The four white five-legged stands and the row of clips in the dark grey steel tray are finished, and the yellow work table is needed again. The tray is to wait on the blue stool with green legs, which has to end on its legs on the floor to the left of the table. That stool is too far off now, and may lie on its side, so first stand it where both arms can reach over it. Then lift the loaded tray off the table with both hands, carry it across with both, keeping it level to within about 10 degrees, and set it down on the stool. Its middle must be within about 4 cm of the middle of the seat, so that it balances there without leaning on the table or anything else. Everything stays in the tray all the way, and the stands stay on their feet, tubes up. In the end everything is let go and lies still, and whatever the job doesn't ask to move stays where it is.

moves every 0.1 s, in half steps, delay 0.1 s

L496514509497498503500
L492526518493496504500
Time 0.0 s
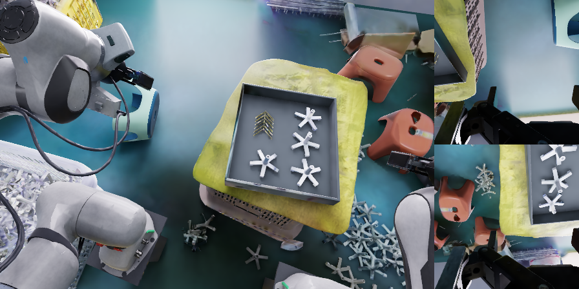C566 R613637299517587546405502531088e552598160 L445641359516589542406501535088e408595215

L485550534486490509500
L478568550480486512500
L468592572477482515500
L462606588474480520500
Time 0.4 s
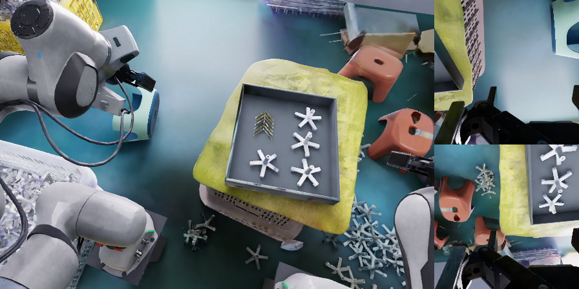C566 R613637299517587546405502531088e552598160 L443648361513592536405501532088e411590220

L458616599472480522500
L457620605472480522500
L458622609474482520500
L458624611478482519500
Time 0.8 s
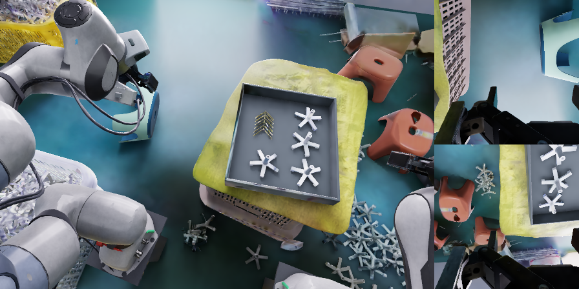C566 R613637299517587546405502531088e552598160 L438666371503597524403497524088e418577240

L458624611479484517500
L458624609483486516500
L460622607485488516500
L458622607487490515500
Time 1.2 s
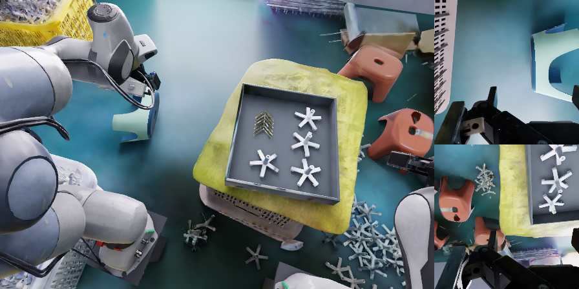C566 R613637299517587546405502531088e552598160 L432688386495599512402493517088e426571272

L458622607488490513500
L458622607490490512500
L456624610492492510500
L456626610494492510500
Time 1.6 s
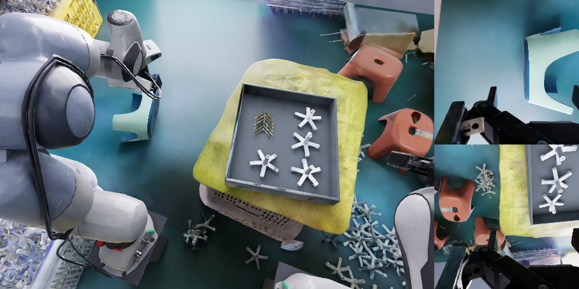C566 R613637299517587546405502531088e552598160 L427707399490599505401489513088e430575298

L456626610496494509500
L456628608498494509500
L458628607497494507500
L460628607499494506500
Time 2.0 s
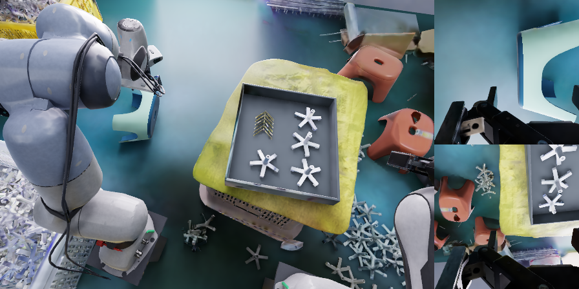C566 R613637299517587546405502531088e552598160 L422723410487599502402487512088e431585317

L459630605499496506500
L463632604501496504500
L464638592
L467642583
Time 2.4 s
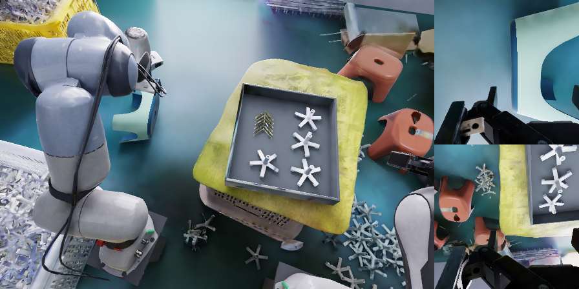C566 R613637299517587546405502531088e552598160 L416745423484599500402484510088e432603335

L473634563
L478622550502496500500
L488592537
L492566530
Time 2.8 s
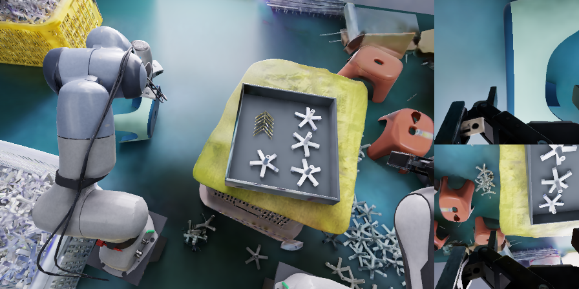C566 R613637299517587546405502531088e552598160 L411765429482598500402482510088e431618345

L499532525503496497500
L502508520503496495500
L504496518503496495500
L505492513503496495500
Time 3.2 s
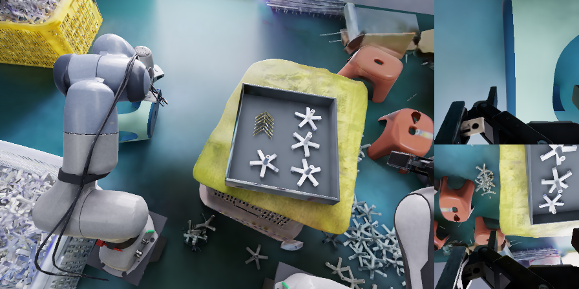C566 R613637299517587546405502531088e552598160 L411770431482598500402482510088e430625348

L504492509503496495500
L506494507
L503496505
L503496503
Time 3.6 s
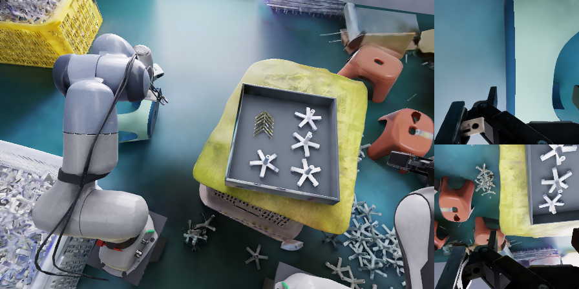C566 R613637299517587546405502531088e552598160 L411770432483599501402483509088e430625348

L500496502
hold
hold
hold
hold
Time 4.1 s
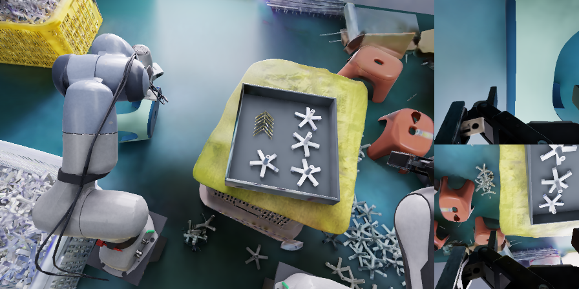C566 R613637299517587546405502531088e552598160 L411770432484599501402484508088e429625348

L500508500
L498518500
L496540501
L493562504
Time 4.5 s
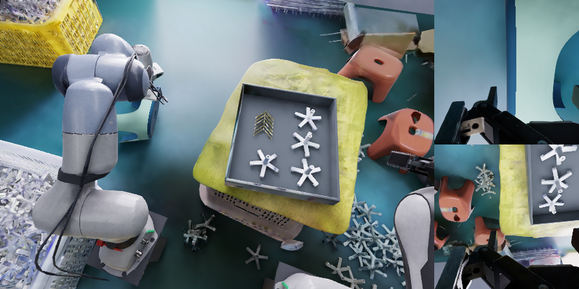C566 R613637299517587546405502531088e552598160 L411770432484599501402484508088e429626348

L489580506
L488590509
L494588511500502502495
L501580512502502502495
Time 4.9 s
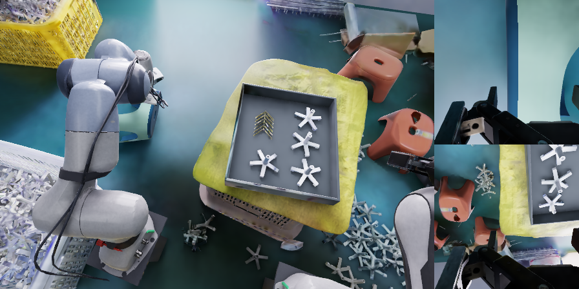C566 R613637299517587546405502531088e552598160 L410779431484599500402484508088e429632350

L509560512502500502490
L513544512502500502495
L510526510
L506516509
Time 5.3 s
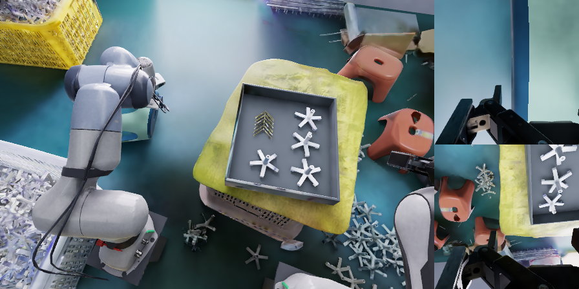C566 R613637299517587546405502531088e552598160 L411786431485599501402485509078e429638351

L504510507
L501510506
L501512504
L500512502
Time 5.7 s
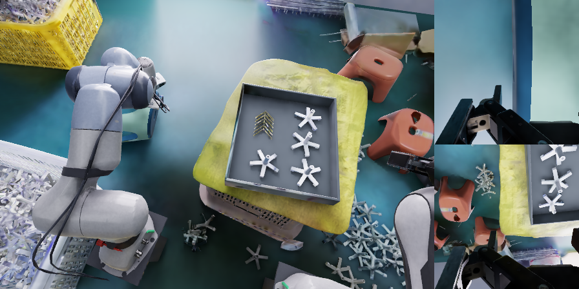C566 R613637299517587546405502531088e552598160 L411786432485599501402485509078e429639351

L500512502
L500510502
L500506502500498502460
L498502502500498502460
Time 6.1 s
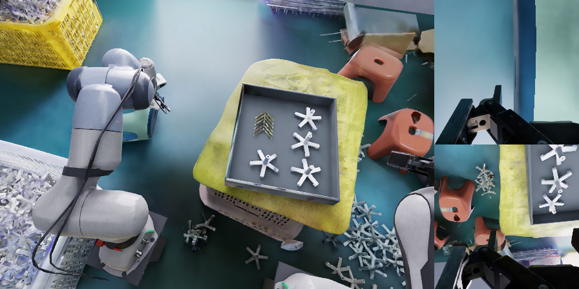C566 R613637299517587546405502531088e552598160 L412788432484599501402484509077e429640351

L496498501500498502460
L496496499498500502460
L498496498498500500460
L498496498498500500460
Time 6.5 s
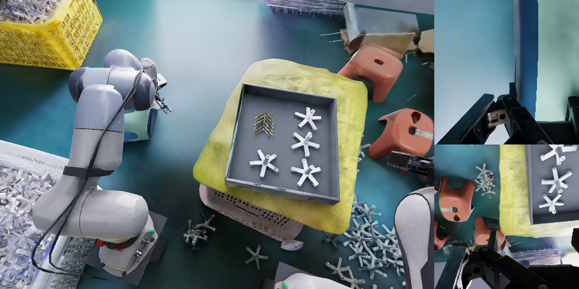C566 R613637299517587546405502531088e552598160 L412788433484599502402484509046e430641351

L496496499498500500460
L496496499
L498496498
L498496498
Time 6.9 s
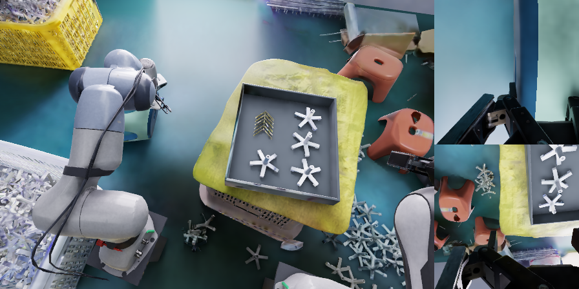C566 R613637299517587546405502531088e552598160 L411788432483599501402483509046e430641351

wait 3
L502490500
L500484502
L502470502
L502456500
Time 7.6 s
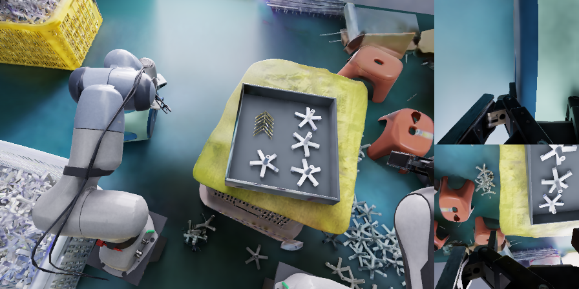C566 R613637299517587546405502531088e552598160 L411788432483599501402483508046e430640351

L502444498
L501438494
L501442487
L502450481
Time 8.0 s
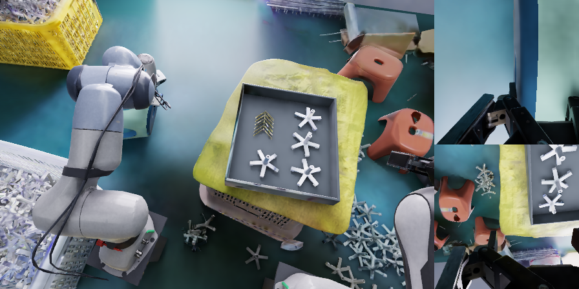C566 R613637299517587546405502531088e552598160 L411783435483599502402483508046e430638351

L503464477
L503476475
L503484477
L504486479
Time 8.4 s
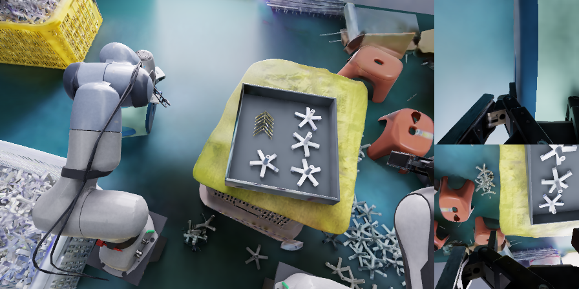C566 R613637299517587546405502531088e552598160 L411779435483599501402483507046e430634350

L504486481
L504484483
L502486483
L503488487
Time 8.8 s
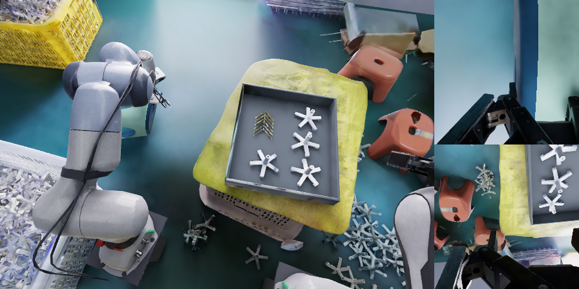C566 R613637299517587546405502531088e552598160 L411779434483599501402483508046e430634350

L500492492
hold
hold
L499506504
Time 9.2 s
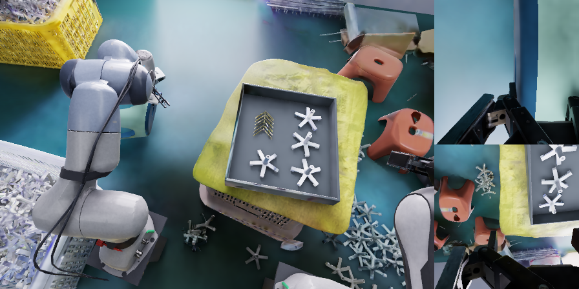C566 R613637299517587546405502531088e552598160 L412777432484599500402484509046e430631349

L499506506
L499506506
L499506506
L499506504
L499506504
L499506504
L499506504
L500494498498498500490
L500482490494496501490
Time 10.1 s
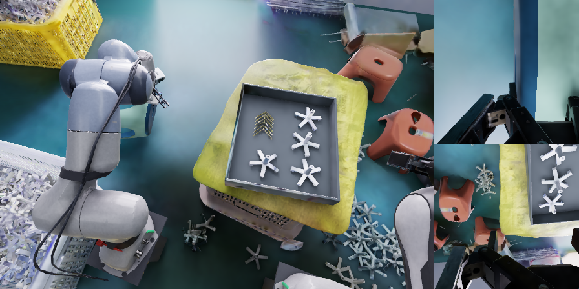C566 R613637299517587546405502531088e552598160 L412777432484599500402484509046e430631349

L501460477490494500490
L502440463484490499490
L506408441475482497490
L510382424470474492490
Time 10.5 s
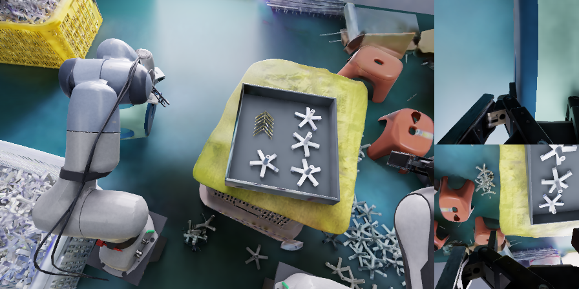C566 R613637299517587546405502531088e552598160 L411775430483599496402484508046e430628349

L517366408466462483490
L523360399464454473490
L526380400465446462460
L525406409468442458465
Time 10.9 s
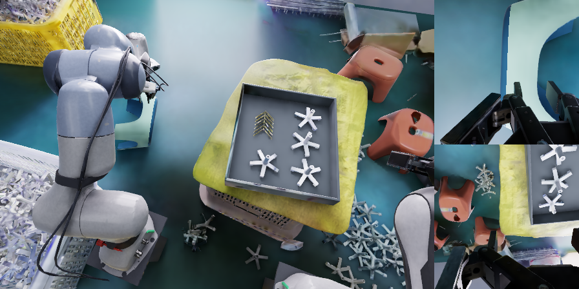C566 R613637299517587546405502531088e552598160 L412757421491597479401490495028e428617345

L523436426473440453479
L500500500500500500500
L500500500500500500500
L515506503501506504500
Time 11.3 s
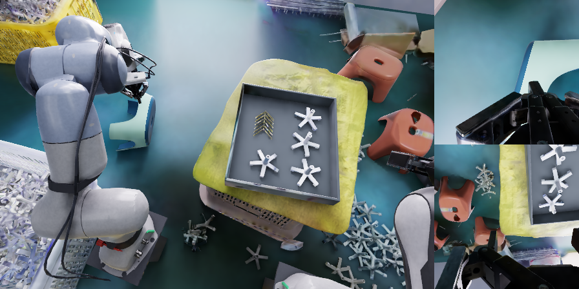C566 R613637299517587546405502531088e552598160 L410748415507596471402501479001e421611341

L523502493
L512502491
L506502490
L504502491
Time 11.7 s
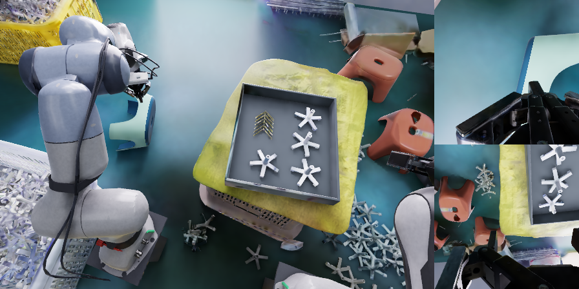C566 R613637299517587546405502531088e552598160 L412748416506596471402501480001e422611341

L504502491
L505506493498498500530
L503512495502502502530
L500522500508508507540
L497532507515514511540
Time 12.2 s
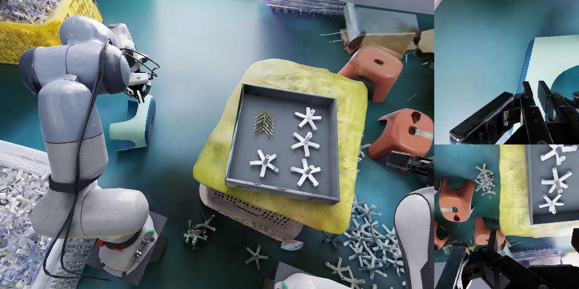C566 R613637299517587546405502531088e552598160 L412749415506596472402500480028e423611341

L494544511522520516540
L495552513525526519540
L493558514527528521534
L488562513527530523520
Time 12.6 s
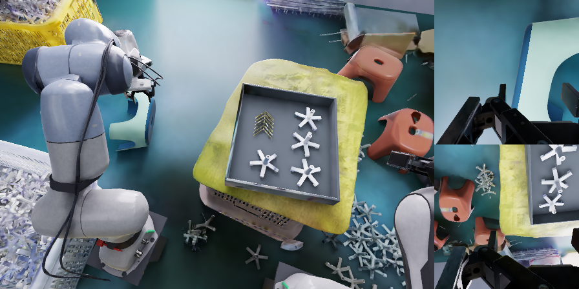C566 R613637299517587546405502531088e552598160 L412755418497598483401495489081e425612342

L484566512525528521507
L484570510523526520500
L483562508516518515500
L485554505511512512500
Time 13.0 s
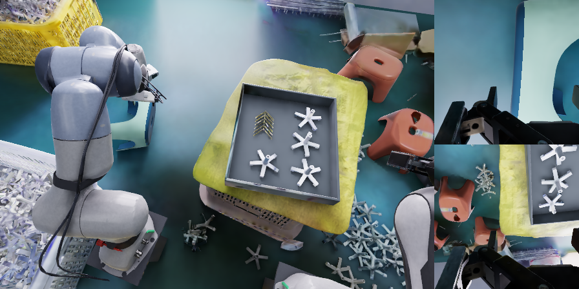C566 R613637299517587546405502531088e552598160 L411764419488599494401488499088e428614343

L487534505506508509500
L489516506503504505500
L492504510503502505500
L492498512
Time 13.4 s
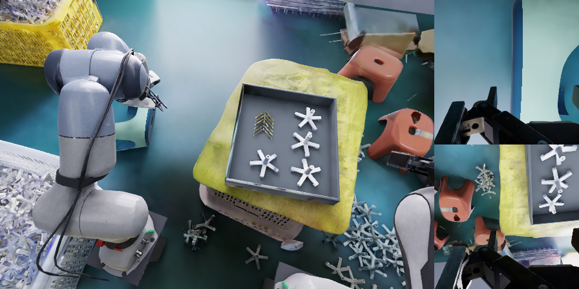C566 R613637299517587546405502531088e552598160 L410770418486599497401486502088e430618345

L494498511
L494498511
L496498509
L497500507
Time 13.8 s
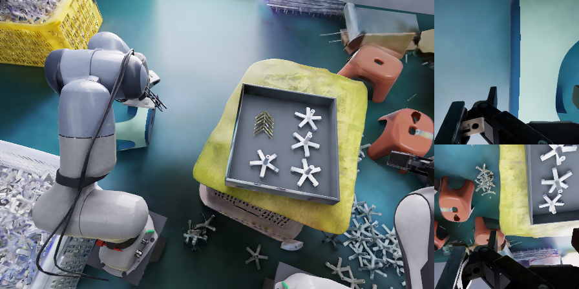C566 R613637299517587546405502531088e552598160 L409769419484599498401484503088e430618345

L499502504
hold
L498504502
L498504500
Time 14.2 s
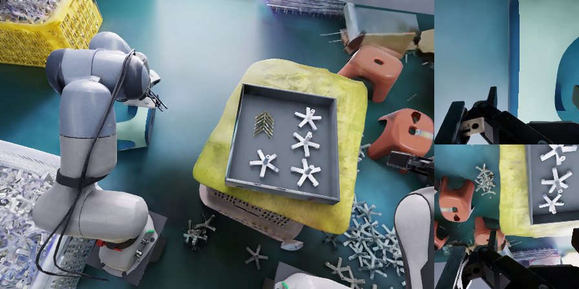C566 R613637299517587546405502531088e552598160 L409769420484599499401484503088e431618345

hold
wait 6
L498508502
L497520503500502500500
L491542506
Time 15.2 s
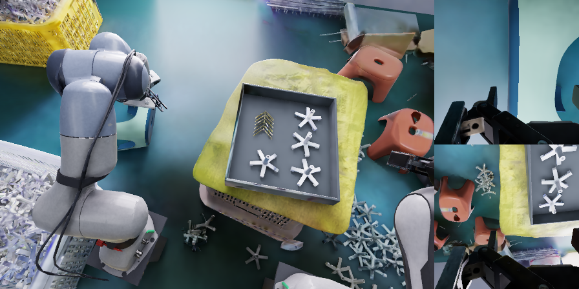C566 R613637299517587546405502531088e552598160 L409770420483599499401483503088e431620346

L488562509502504500500
L484576510
L483582508
L489576506502502498495
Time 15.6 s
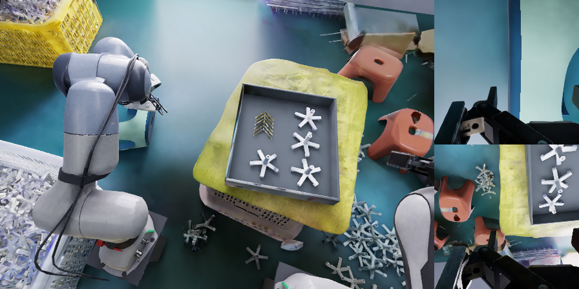C566 R613637299517587546405502531088e552598160 L408779420483598499402483504088e431626348

L498566509502502498495
L508548509502502498490
L514532507501500496495
L514516507
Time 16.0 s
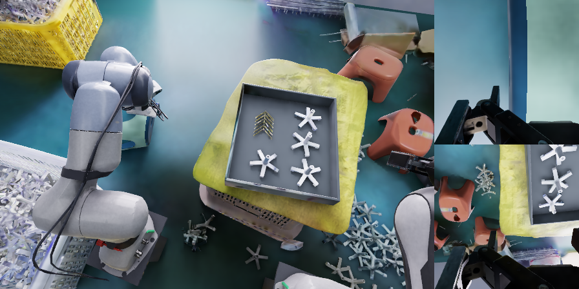C566 R613637299517587546405502531088e552598160 L407788420482598500402482505078e430633350

L511504504
L509498502
L506498501
L506498499
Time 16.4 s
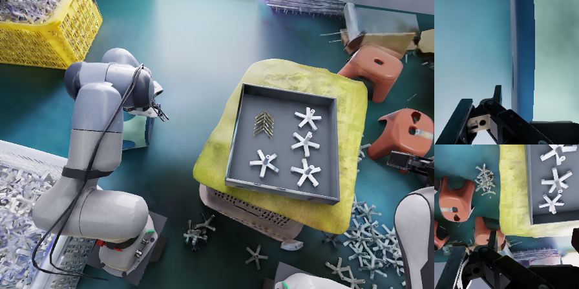C566 R613637299517587546405502531088e552598160 L408789421483598500402483505078e430635350

L506498499
L506498499
L504498499
L502498498500500498460
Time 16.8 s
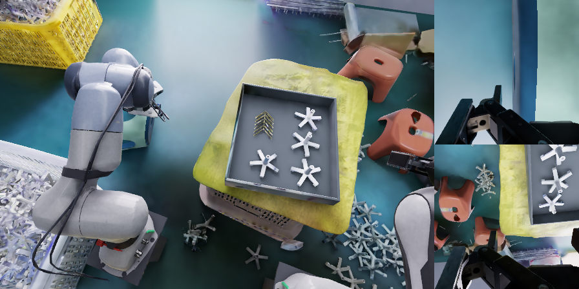C566 R613637299517587546405502531088e552598160 L409789421483599501401483504078e430635350

L500498498500500498460
L500496498500500500460
L502496500500500500460
L502496500498500500460
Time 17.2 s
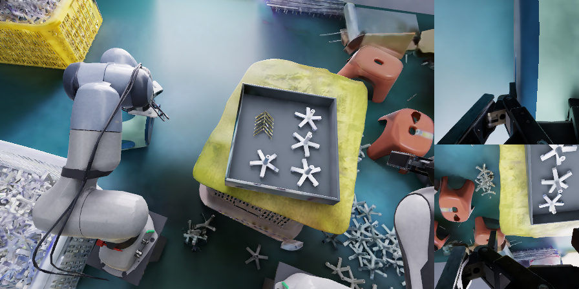C566 R613637299517587546405502531088e552598160 L408789421484599500401484504046e429635351

L502496500498500500460
L500496500498500500460
hold
hold
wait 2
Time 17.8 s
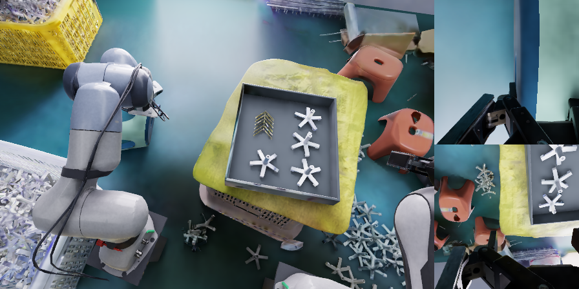C566 R613637299517587546405502531088e552598160 L408789421484599500401484504046e429635351

hold
hold
L502490500
L502484500
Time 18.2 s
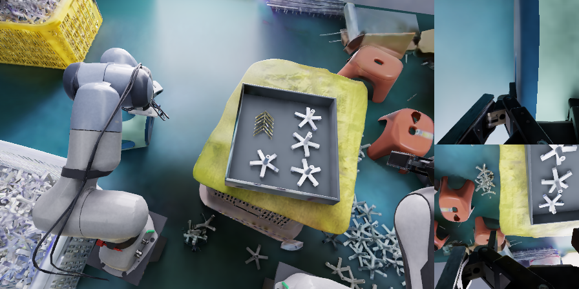C566 R613637299517587546405502531088e552598160 L408789421484599500401484504046e429635350

L502470500
L502458498
L501450496
L502446489
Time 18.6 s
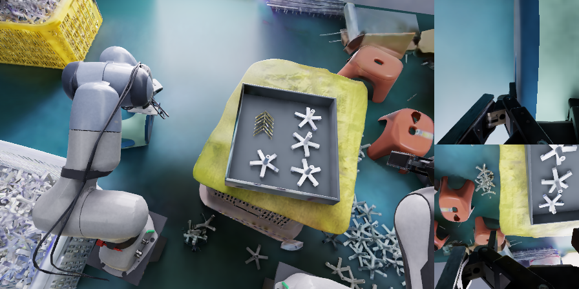C566 R613637299517587546405502531088e552598160 L408786423484599500401484503046e429633350

L501452484
L500458482
L500472480
L500482480
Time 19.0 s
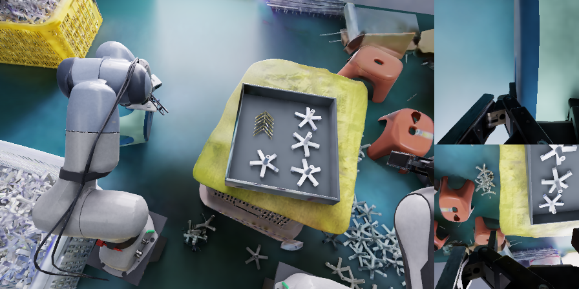C566 R613637299517587546405502531088e552598160 L408780423484599500401484503046e429629349

L500490482
L501494484
L501494485
L499494488
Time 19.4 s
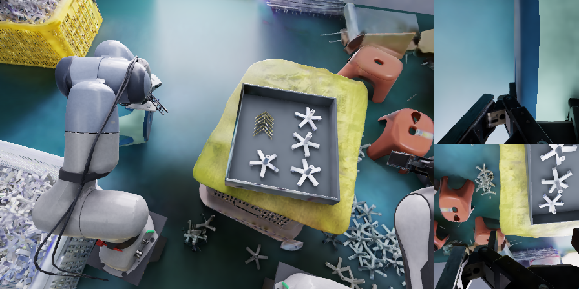C566 R613637299517587546405502531088e552598160 L409779422484599499401484503046e429627349

L500492490
L496492493
L497494497
L496496501
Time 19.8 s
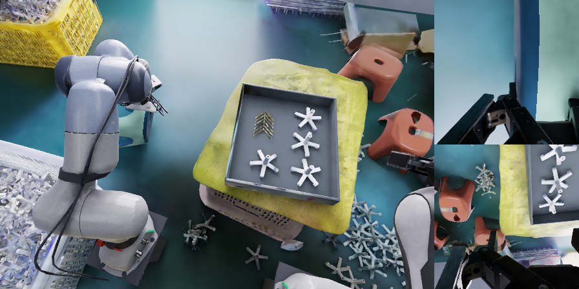C566 R613637299517587546405502531088e552598160 L409778421484599499401484504046e430626348

hold
L499504504
L501504504
L501504504
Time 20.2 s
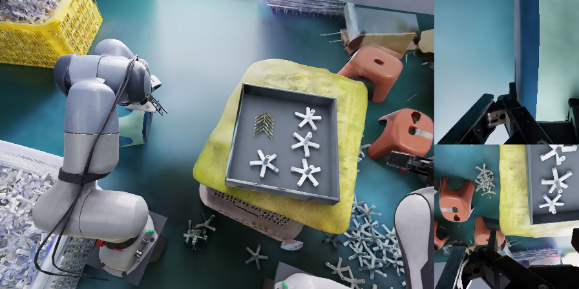C566 R613637299517587546405502531088e552598160 L409778421484599500401484504046e431625348

L500504502
L500504502
L500504502
L500504502
L500504502
L500494498497500503490
L501482494493498506490
L502456483484492512490
L505432474477486515490
L510402463469472507490
L515380456465462499490
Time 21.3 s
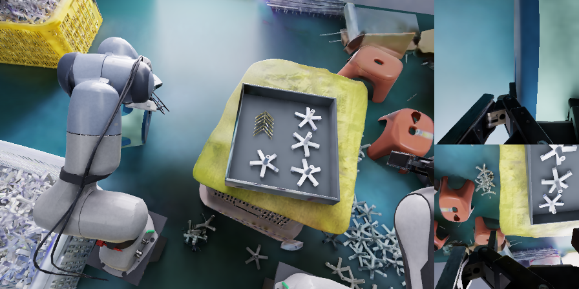C566 R613637299517587546405502531088e552598160 L409773417479597490402480502046e433622346

L514386452468454482490
L507400449471450469490
L502428454481448457490
L501452457485450448490
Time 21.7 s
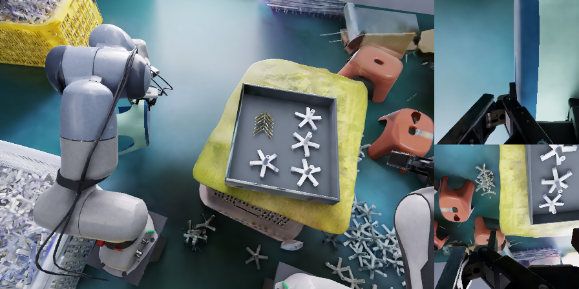C566 R613637299517587546405502531088e552598160 L413758410495596472402489481046e430614343

L500468461490452443490
L504474462494452442490
L511472465496452442490
L517468466498452443490
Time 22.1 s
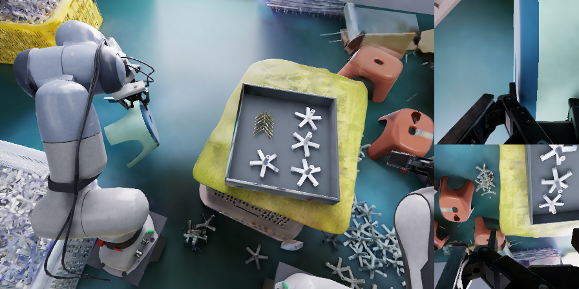C566 R613637299517587546405502531088e552598160 L412756405529592473411515457046e416611341

L523462466500452445490
L526456468503450446490
L531450471504446450490
L533444474504442454490
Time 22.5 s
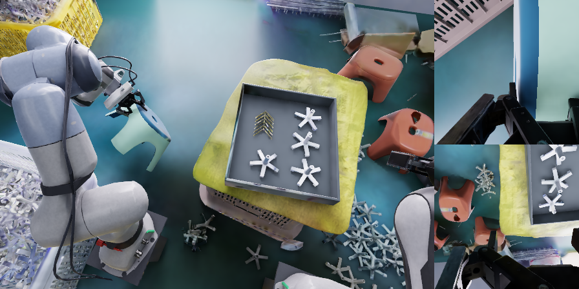C566 R613637299517587546405502531088e552598160 L414754402557581486432537437046e405610337

L539438479506438462490
L540436485507436468490
L543434491508434478490
L546432494507434486490
